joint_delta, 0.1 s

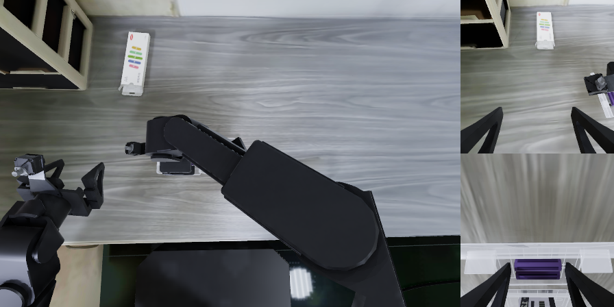R joints -78 -4 112 -47 -78 33 67, 611 49 21, 0 -10 -99, 100 -1 0, 61. L joints 14 -28 -16 116 24 21 -69, 570 241 128, 77 -8 -63, -9 -100 2, 78. Torso joints 129. Base. Camera 507 -40 636, 17 -3 -98, -1 -100 3

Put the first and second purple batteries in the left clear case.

R497500499493494495510502 L500500500500500500500501 B500500500
